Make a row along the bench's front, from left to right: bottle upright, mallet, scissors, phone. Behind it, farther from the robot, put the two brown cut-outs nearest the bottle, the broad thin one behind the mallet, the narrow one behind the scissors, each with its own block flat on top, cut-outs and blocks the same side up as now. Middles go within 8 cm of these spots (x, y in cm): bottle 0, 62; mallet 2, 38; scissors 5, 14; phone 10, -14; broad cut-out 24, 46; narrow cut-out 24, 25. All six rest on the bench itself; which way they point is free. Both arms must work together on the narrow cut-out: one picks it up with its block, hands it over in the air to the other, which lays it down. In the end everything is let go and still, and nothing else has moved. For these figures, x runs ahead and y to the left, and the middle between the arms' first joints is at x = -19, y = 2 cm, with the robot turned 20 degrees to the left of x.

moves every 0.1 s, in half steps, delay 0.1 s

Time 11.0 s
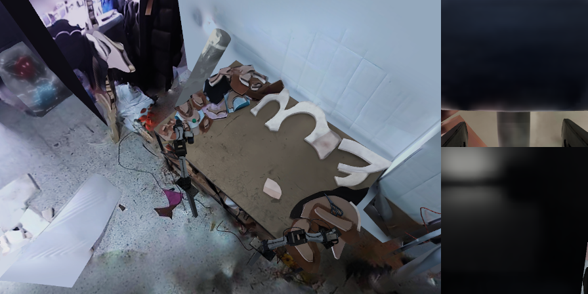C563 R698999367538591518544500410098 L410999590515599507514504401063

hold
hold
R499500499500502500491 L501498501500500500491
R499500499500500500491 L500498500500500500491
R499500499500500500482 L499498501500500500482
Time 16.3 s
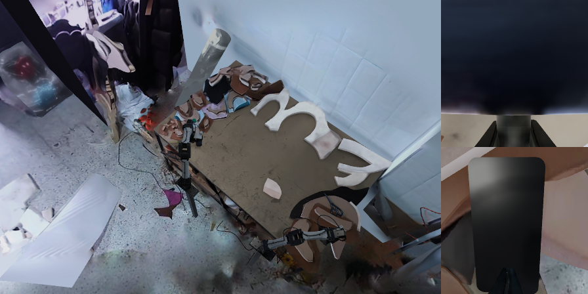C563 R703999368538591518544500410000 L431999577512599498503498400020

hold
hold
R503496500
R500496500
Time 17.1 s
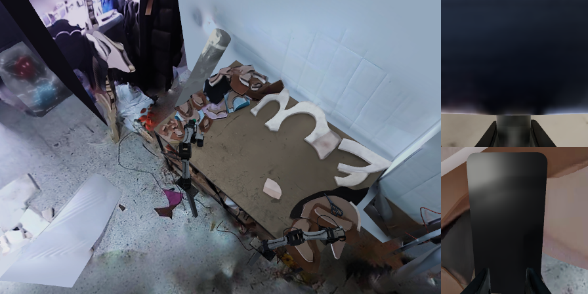C563 R702999368537591518544500410024 L435999575512599496501496400020

R499498499500502497525 L574460471510506493490
R499498499500502494514 L576452471513506494490
R500488500 L561456477513504494490
R501486499500500494525 L563460475510506493490
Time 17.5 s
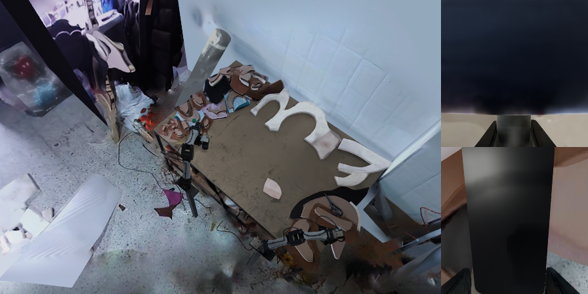C563 R701999368535592518543501410049 L447999569511599496495496400020

R501480499500500492525 L565466473510504493490
R501482499500500492513 L575464470510506493490
R499482499500500494500 L559466476510504493490
R501482499500502494525 L562462476510504493490
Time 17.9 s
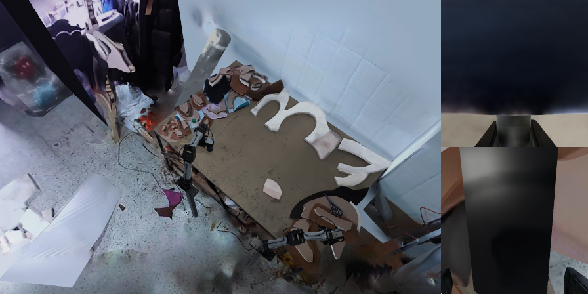C563 R701999368535592518543501410073 L458999564512599496490497401020

R501482499502502493525 L562464473509504492490
R499488499500502494514 L571464468510504493490
R499486499500500494500 L558464474510504493490
R500484497499500493500 L561466469512504492490
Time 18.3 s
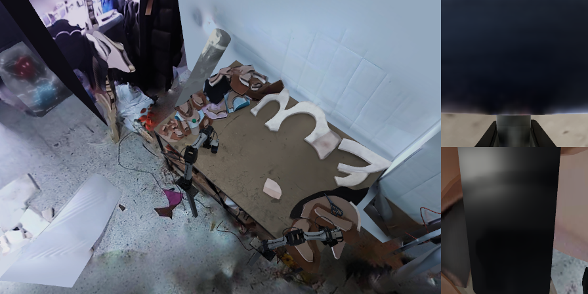C563 R700999368535592518543501410098 L468999559512599496485498401020

R500484497500500492500 L560466467512504492490
R497488497500502492500 L568468462512504492490
R500484497500502492500 L555468471512504492490
R503484497500502492500 L555472469512504492490
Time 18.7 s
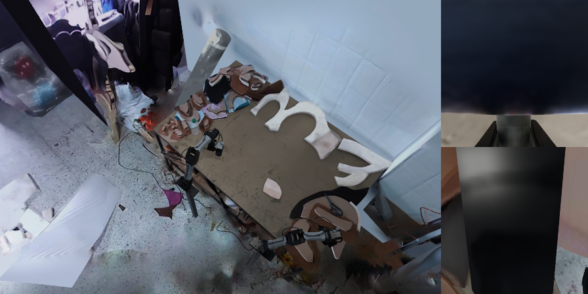C563 R699999368535592518543501410098 L478999552513599496480499402020

R503486497500502492500 L554474464512504492490
R500490497500500494500 L561476458512504492490
R502488496500500494500 L551474467512504492490
R502492496500500494500 L551476464512502492490
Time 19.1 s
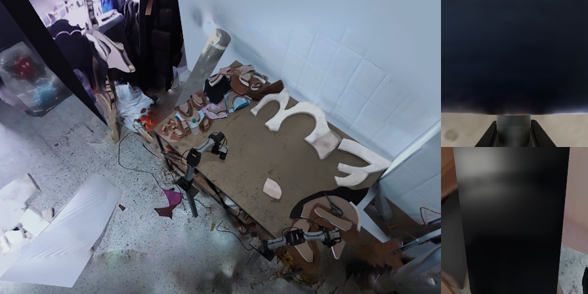C563 R698999367535592518542501409098 L487999544513599495476498403020

R499498496500500494500 L547480463512502492490
R496506496 L553482454512502492490
R500496497499500493500 L544480465512502492490
R504492496500500492500 L547480463512502489490
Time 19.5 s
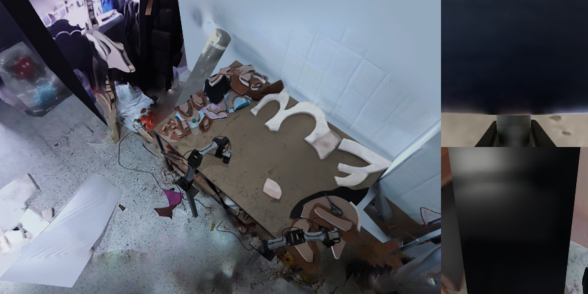C563 R696999367534592518542502409098 L495999534512599494471498404020

R507490496501500489500 L547482463512500489490
R506494495500500492500 L552486453513502491490
R506490497500500492500 L546482464512502489490
R509490498500500492500 L547488463512502489490
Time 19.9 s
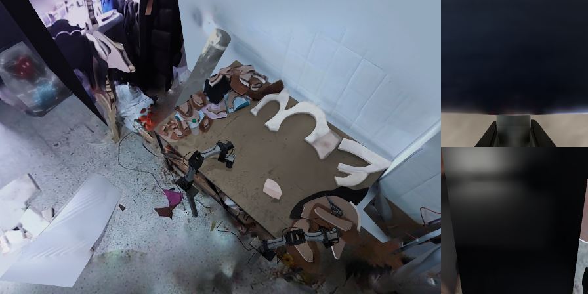C563 R696999367535592518542501409098 L501999526512599494468498405020

R506496497500500492500 L547494463512500489490
R506500497 L547500465512500489490
R507502499 L543516467512500489490
R510498499 L534528475510500491490
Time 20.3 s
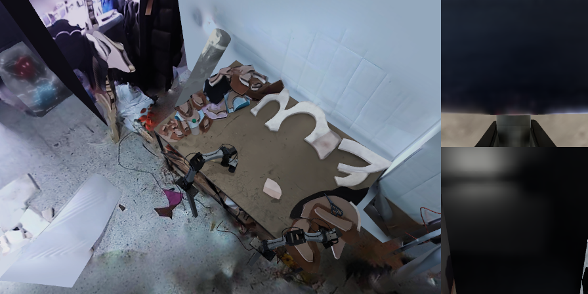C563 R696999367536592518542501409098 L506999517512599494465499406020

R510498499 L523526493510498491490
R507502499 L518524508510496491490
R507506499 L518524516512496489490
R506510497 L516526518512496489490
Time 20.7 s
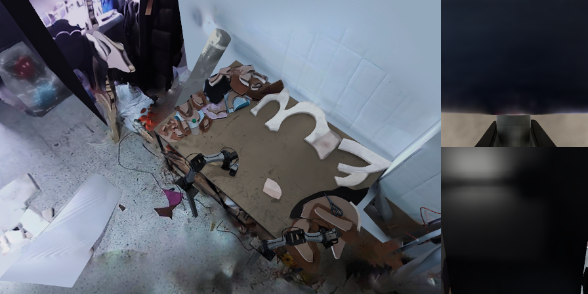C563 R697999367538591518542500409098 L507999512512599494465498406020

R503508497 L513516518510498491490
R503512497 L516512518510498491490
R501514499 L516510518512500489490
R503514497 L515514516510500491490
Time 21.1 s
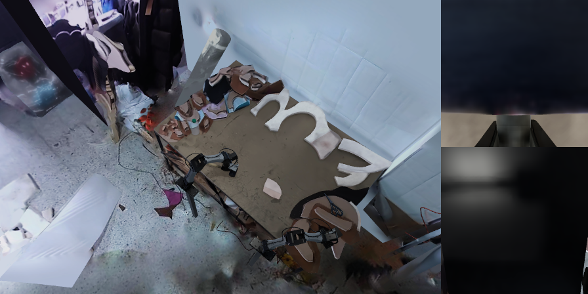C563 R697999367539590518542500409098 L507999512513599495465499406020

R500518497 L511514515509500492490
R500520497 L512512516509500492490
R499522496 L515512516510500491490
R499522496 L515508516509500492490
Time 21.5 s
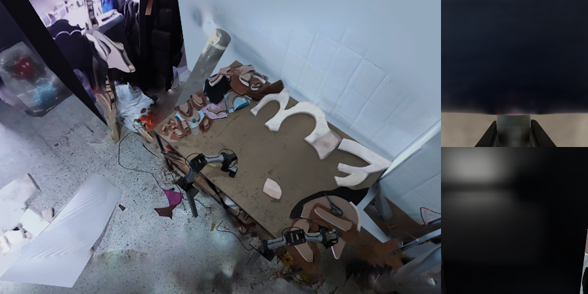C563 R698999367540590518542499409098 L506999512513599495465500406020

R499522496 L515504516509500492490
R497522497 L516500518509500492490
R497520497 L515500516510500493490
R497520497 L512500516509500495490
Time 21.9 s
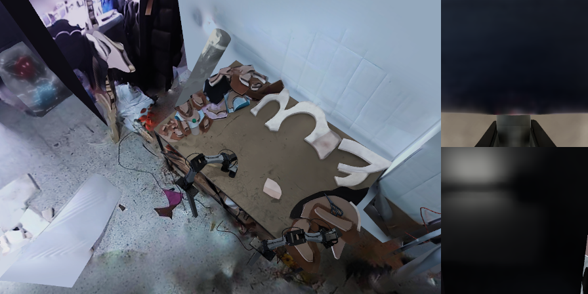C563 R698999367540590518542499409098 L507999512514599495465500406020

R497518497 L512500516509500495490
R497520497 L512500516509500495490
R497520497 L512500516509500495490
R496520496 L512500516509500495490
R496520496 L512500516509500495490
R496518496 L509500513507500496490
R499518496 L507500510504500496490
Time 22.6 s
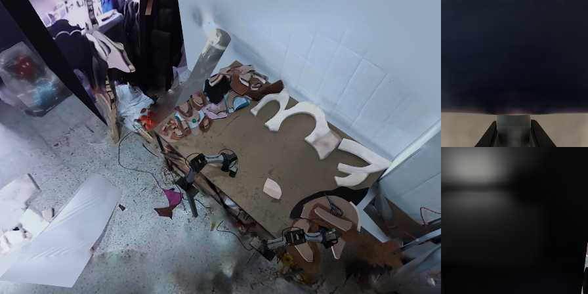C563 R698999367540590518542499409098 L507999513515599497465503406020

R499518496 L504500504
R499518496
R497518497
R497516497
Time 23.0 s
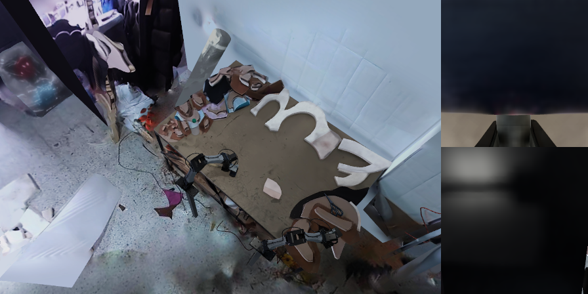C563 R698999367540590518542499409098 L508999513516599498466504406020

R499518496
R499520496
R499524496
R499522496500500506491 L500498503501500499530
R499522496500500506491 L500498503501500499530
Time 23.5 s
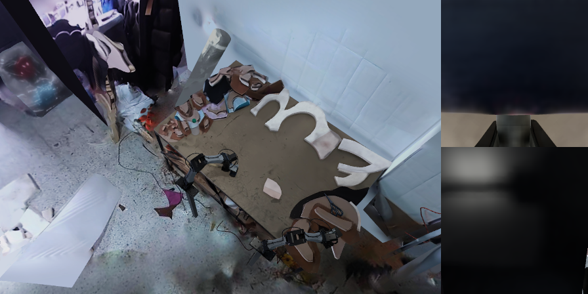C563 R698999367540590518542499409094 L509999514517599499466505406028

R499520496500500506482 L497500500501500501521
R499516499498500504482 L492500497
R499514499500500503482 L487502495500500506500
R499512499500500503482 L486502497498500507500
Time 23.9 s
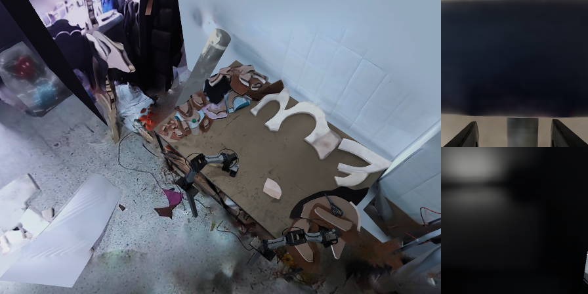C563 R698999367540590518542499409081 L510999514519598500466506406049

R500512497500500503491 L486502497498500507500
R499512499500500503491 L486502497498500507500
R500512497500500503491 L486502497498500507500
R500512497 L486502497498500507500
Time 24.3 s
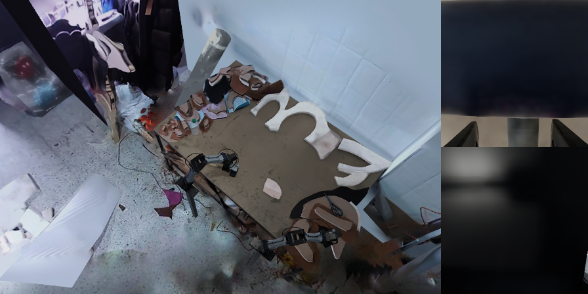C563 R698999367540590518542499409081 L510999514519598500466506406049

R500512497 L486502497498500507500
R499514499 L489500497
R499512499 L492500497
R499512499 L494500500
R500512500
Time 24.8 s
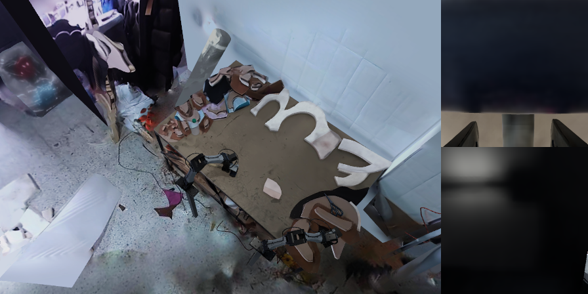C563 R698999367540590518542499409081 L509999514518598499466505406049

R499512499
R499512499
R499512499
R499512499
R500512500
R500512500
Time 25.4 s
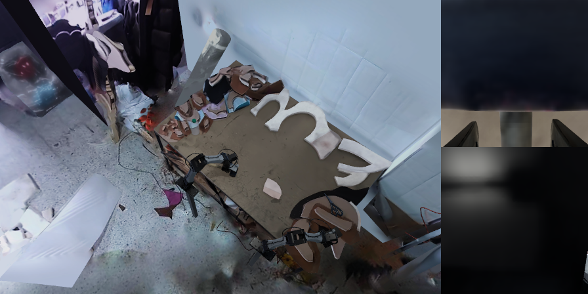C563 R698999367540590518542499409081 L509999514517599499466505406049

R500512500
R500512500
R503486500 L504476502
R510458502 L508452503
R513428502 L514426506
